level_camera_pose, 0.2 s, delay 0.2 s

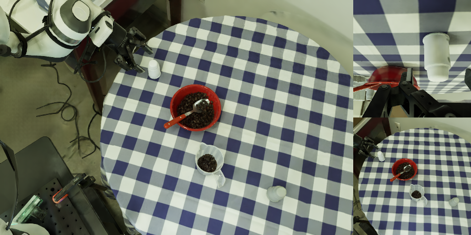R -99 858 527, 68 69 -25, 33 2 95, 74. Camera 928, 0 93 36, 100 0 0
R475715382568569475533502595074

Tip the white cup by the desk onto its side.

R479722381567571477532501595074
